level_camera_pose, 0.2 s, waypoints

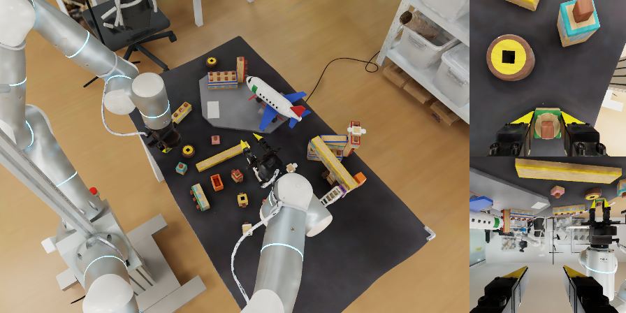R 50 1064 682, -56 0 83, -83 0 -56, 45. L -268 1245 765, 0 100 0, -66 1 -76, 31. Camera 1260, 0 87 50, 100 0 0
R512766421444500583417500444045 L433811441500600500434501424031

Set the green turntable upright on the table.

R512766421444500583417500444046 L433811441500600500434500424046
